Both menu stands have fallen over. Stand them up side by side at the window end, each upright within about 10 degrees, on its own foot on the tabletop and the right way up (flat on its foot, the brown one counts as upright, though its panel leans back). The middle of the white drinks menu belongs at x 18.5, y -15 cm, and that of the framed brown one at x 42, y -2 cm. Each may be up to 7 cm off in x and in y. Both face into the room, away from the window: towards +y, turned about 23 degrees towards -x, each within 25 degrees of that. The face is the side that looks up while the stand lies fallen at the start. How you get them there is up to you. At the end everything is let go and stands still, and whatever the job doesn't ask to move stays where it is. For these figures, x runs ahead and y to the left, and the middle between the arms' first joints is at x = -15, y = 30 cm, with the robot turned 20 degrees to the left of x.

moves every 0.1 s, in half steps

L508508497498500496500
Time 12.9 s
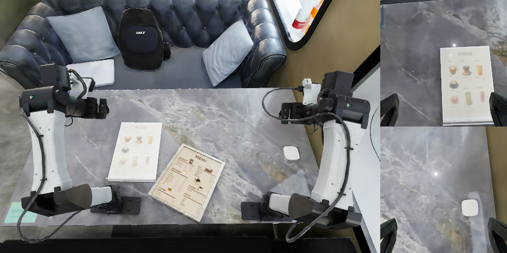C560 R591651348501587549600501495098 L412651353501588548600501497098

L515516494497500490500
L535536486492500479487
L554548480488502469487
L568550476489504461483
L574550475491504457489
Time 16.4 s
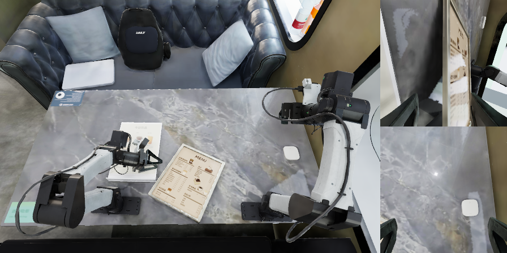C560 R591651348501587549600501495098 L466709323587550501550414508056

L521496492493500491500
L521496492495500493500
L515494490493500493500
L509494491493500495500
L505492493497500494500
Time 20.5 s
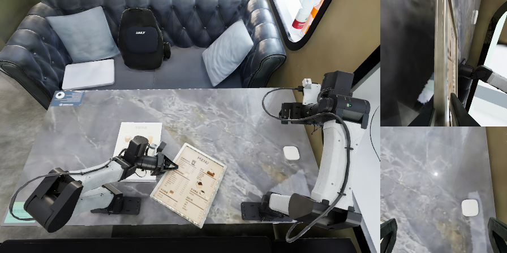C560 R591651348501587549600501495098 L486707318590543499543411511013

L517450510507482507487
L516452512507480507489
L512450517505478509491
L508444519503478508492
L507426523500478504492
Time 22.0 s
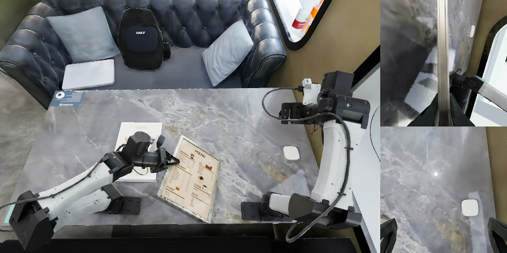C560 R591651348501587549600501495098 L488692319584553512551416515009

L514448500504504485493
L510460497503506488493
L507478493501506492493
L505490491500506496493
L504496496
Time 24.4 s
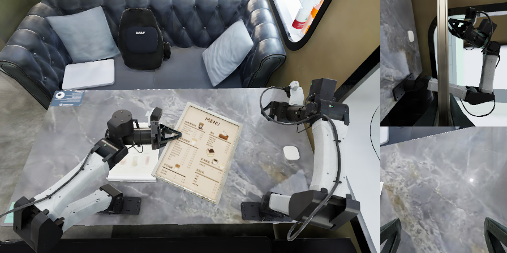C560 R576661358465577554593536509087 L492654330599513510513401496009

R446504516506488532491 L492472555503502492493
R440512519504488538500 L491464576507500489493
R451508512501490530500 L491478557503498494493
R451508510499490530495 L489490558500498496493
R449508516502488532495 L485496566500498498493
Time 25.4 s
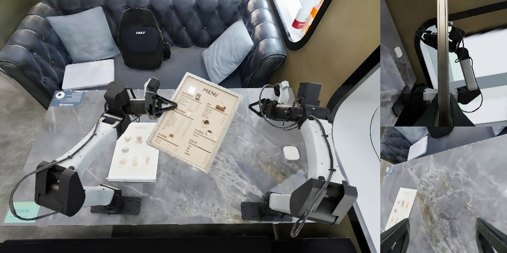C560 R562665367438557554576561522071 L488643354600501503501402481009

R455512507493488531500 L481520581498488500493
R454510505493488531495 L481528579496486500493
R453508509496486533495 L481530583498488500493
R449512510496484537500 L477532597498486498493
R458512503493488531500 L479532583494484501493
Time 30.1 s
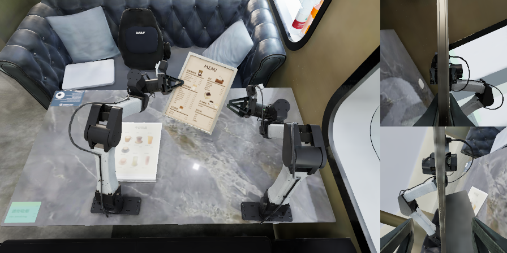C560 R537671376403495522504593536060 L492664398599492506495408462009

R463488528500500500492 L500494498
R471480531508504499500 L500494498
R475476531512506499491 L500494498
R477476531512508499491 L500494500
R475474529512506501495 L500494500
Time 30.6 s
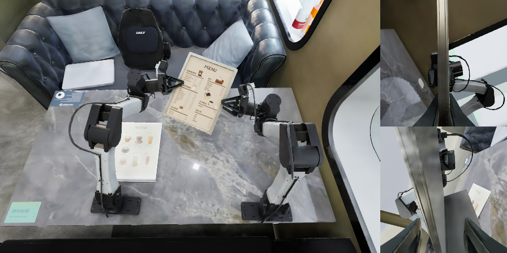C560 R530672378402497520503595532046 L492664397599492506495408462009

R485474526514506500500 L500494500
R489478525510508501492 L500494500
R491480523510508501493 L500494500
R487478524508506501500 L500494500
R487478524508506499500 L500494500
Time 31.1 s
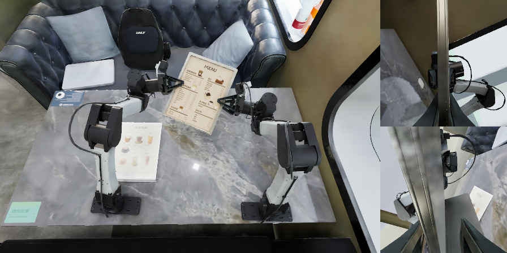C560 R527671379402496520503594533039 L492664397599492506495408462009

R491480523508506499500 L500494500
R492478521510506501500 L500494500
R492476521512506501500 L500494500
R494478521510506501492 L500494500
R498478518510506501492 L500496498
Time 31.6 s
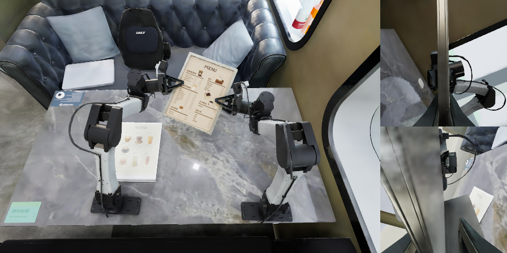C560 R525671379402496521504594533033 L492664397599492506495408462009

R500478518508506501500 L500496500
R500480518508504501500 L500496500
R500480518508504501500 L500496500
R502480518508504501500 L500496500
R501482512508504499481 L500496500
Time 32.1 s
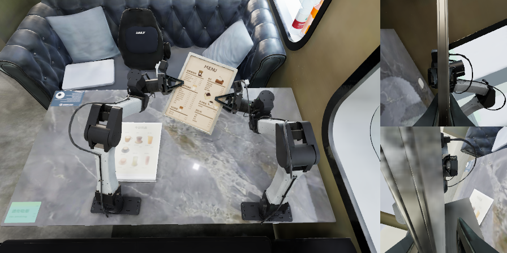C560 R525670381403496522504594535027 L492664397599492506495408462009

R501488508506502499481 L500496500
R500494504504502500492 L500496500
R500494502 L500496498
L500496498
L500496498
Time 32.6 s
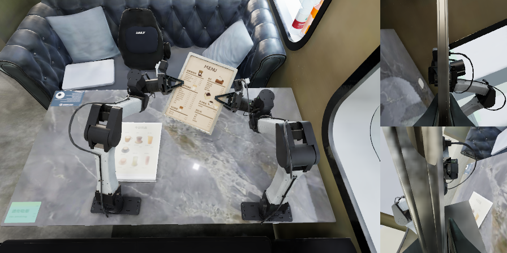C560 R525669382403496523504593537013 L492664397599492506495408462009

R500496498500500500492
R500498498500500500492
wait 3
R500502498496500500492
R500502498496500500492
R500502498496500500492
R500500498
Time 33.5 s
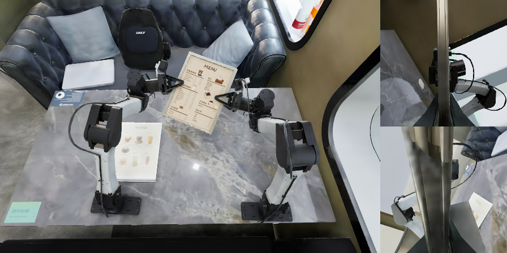C560 R525668382403495523505592538009 L492664398599492506495408462009

R502500498
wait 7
R500504498
hold
hold
hold
hold
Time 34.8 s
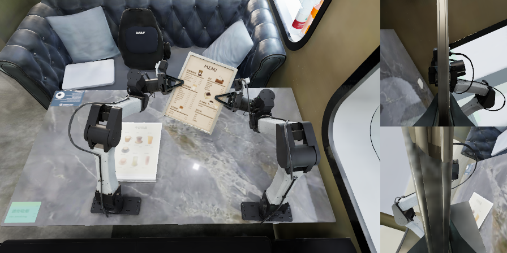C560 R525668382403495523505593537008 L492664397599492506494407463009

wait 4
L500500500502500500514
hold
L500502502502500500496
L500508504500500500488
L501506506
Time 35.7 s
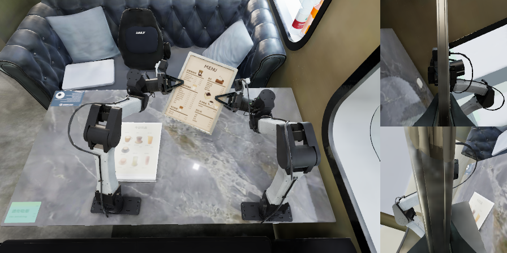C560 R525668381403495523504593537008 L492663397599491505494407463009

R500506504 L500506504
R500506504 L501506506
R500504504 L501506506
R500504504 L501506506
R500504504 L501506506500500500521
R500504504 L500506504500500500521
L501508506498500500509
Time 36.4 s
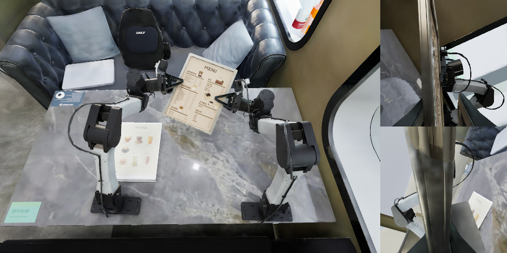C560 R525669382403496524505594535008 L492662397599491505494408461031

R500492500 L501508506
R500492500 L501508506
R500494500 L501508506
R500494500 L500508504498498500516
R500494500 L498508504498498500516
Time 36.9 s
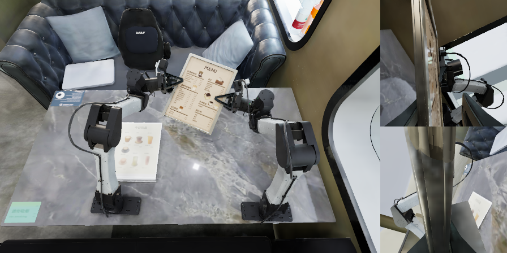C560 R525670382403496524505594534008 L492662397599491505493408461043

R500490498 L486512502496498500511
R500486496506498499492 L474514501
R500486496506498499492 L455520497
R500486496 L435526493494500505500
R510490497504502500492 L437544477495498513500
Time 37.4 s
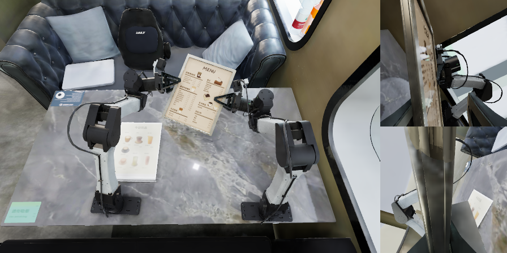C560 R524670381402497521504594535008 L488661396600491503493409458051

R522490499506508499492 L449558460496494521495
R538486500514514498492 L483560425509502527491
R554482498518518496492 L509552404531508529493
R562472497524522495492 L521550401545512527500
R574460492531526492492 L523560403546512529500
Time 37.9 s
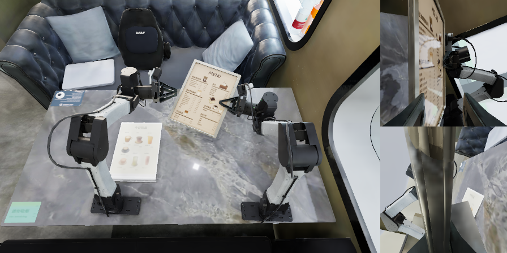C560 R531675381403500526508595530008 L485668385599510506511408463042

R581448487539528489492 L517570405540512532500
R573446488541526489492 L511566420533510528500
R577454491541528487492 L503562425531512529495
R582464493536528484492 L497564422522512532495
R578468493534528484492 L495564424518512530500
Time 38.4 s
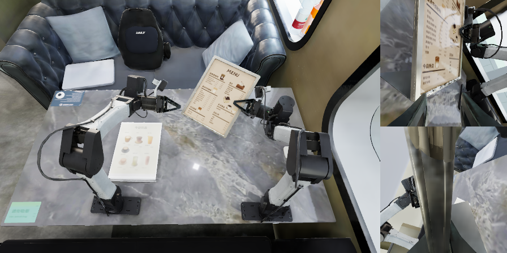C560 R547674380409501541518591537008 L488674372595530505528419448037

R582466495538532482492 L491562423518514530500
R584464494538532480492 L487568419514516535500
R572464496534530480492 L485566425509516529500
R576466499533532476492 L481566424510518531500
R582468499533534474492 L476570416506520536500
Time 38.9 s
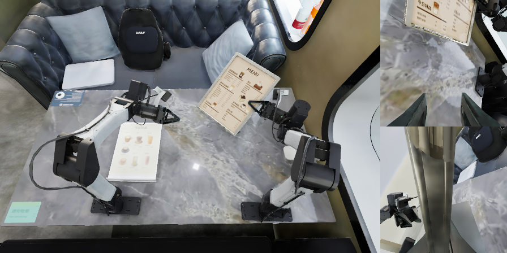C560 R563674381419505558533585540008 L486680361587549502540433437037

R568466496531528476492 L479562426503518530500
R572464496533530472492 L475562424503522530500
R576464493531532470492 L466568415500522534500
R559464491529524472492 L471560427497520529500
R568462492529528469492 L467558425499522530500
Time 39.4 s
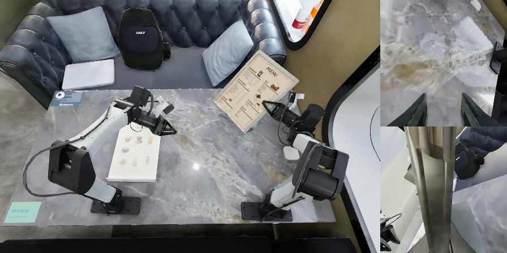C560 R578675382432509573550578537008 L482686350575567498545447429037

R573464490526530467492 L460564416498524534500
R555462490527522471492 L467556427497520527500
R561460489528526465492 L461556426497524529500
R567462484524528463492 L452562417494526535500
R580464481523532459492 L443568406495530541500
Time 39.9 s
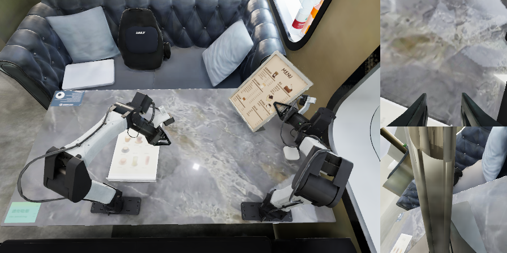C560 R590676381446514583564571530008 L476690341561579494546458421037

R590462482525536453492 L439566408497532543500
R590466480523536451492 L433564411497534543500
R586470476521534451492 L430564413495534545500
R580472475517532454492 L426562416495534545500
R576472475515530454492 L422560418495534545500
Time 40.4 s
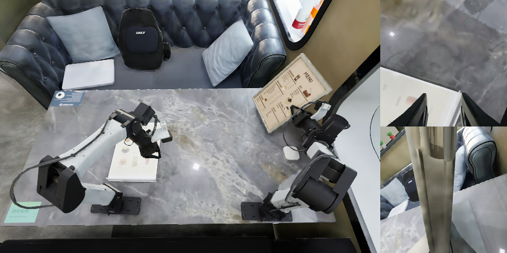C560 R610679378474521594584553511008 L465696329533594490537477410037

R568472476513526458492 L418558421493534545500
R560472477513522458492 L417556423493534547500
R544482481512516464492 L415554427493534547500
R530490484512510468492 L413550429493534547500
R517498490513504476492 L412548434493534547500
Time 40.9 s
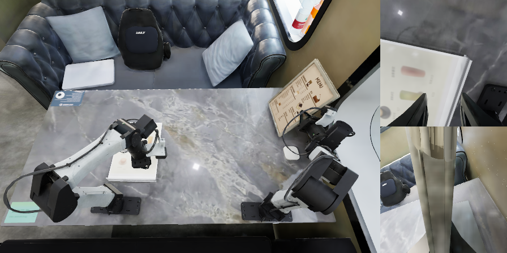C560 R620683375491524597591541499008 L454701321508599491524489403037

R509506495512500483492 L416544439493532543500
R504512498509498487492 L430540448490524535500
R502508498507498489492 L436536451490520531500
R504500498507498489492 L442534452487518530500
R502500496507498491492 L444534452485516528500
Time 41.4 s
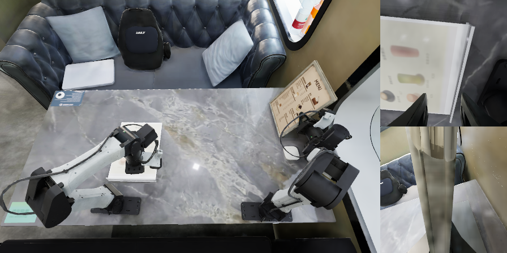C560 R621686375492521597593536500008 L445704317489599497510498400037

R502502496505498493492 L448532454485514526500
R502502496505500493492 L452530453485512524500
R502506496504500496492 L455528455484510522500
R501510494 L455530455484510522500
R501510494 L457530455484508520500
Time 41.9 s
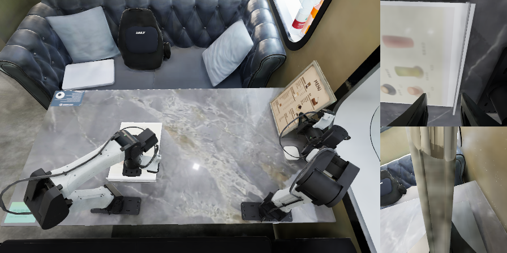C560 R621687375492520598594535500008 L441705316481598500503501400037

R501510494 L463528456482506518500
R501512494 L467524458482504514500
R501512494 L469524457482502514500
R501510494 L471526457481502512500
R501510494 L471526459479502512500
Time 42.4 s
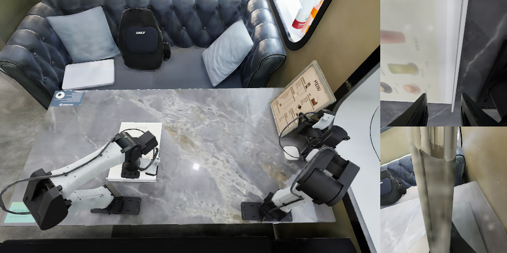C560 R621687375492519598594534501008 L438706313476597499500499400037

R501510494 L478520468485500508500
R501510492 L490512479489500505500
R501508494 L494508487492500503500
R501506494 L499504492
R502506496 L501504494
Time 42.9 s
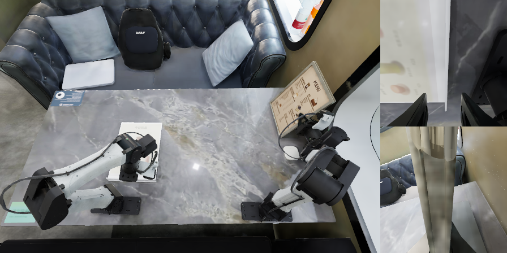C560 R621688374492518598594533501008 L436708311473596495500495400037

R502506498 L502502496
R502504498
R500504498
R502504498
R502504498
R500504500
hold
R500504500
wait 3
R500506498 L498506500
